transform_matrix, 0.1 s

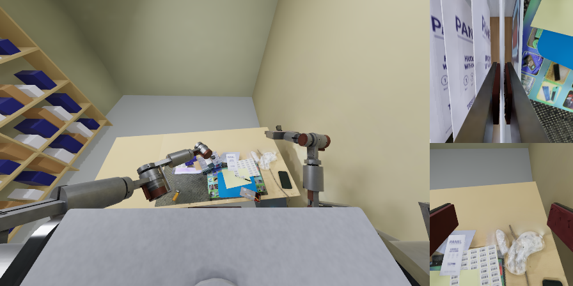R 625 -405 381, 74 3 -67, 2 -100 -3, 84. L 535 28 98, 10 -24 -97, -91 -41 1, 3. Base. Camera 63 0 1015, 60 0 -80, -1 -100 0
right matrix: 0.668 0.017 0.744 0.625 -0.010 -0.999 0.032 -0.405 0.744 -0.028 -0.667 0.381; gripper: 0.084
left matrix: 0.398 -0.911 0.102 0.535 -0.879 -0.411 -0.241 0.028 0.262 0.006 -0.965 0.098; gripper: 0.003
base: 0.000 0.000 0.000

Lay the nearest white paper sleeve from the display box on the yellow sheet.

right matrix: 0.668 0.018 0.744 0.625 -0.009 -0.999 0.032 -0.405 0.744 -0.029 -0.667 0.381
left matrix: 0.398 -0.912 0.103 0.535 -0.879 -0.411 -0.241 0.028 0.262 0.006 -0.965 0.125; gripper: 0.000
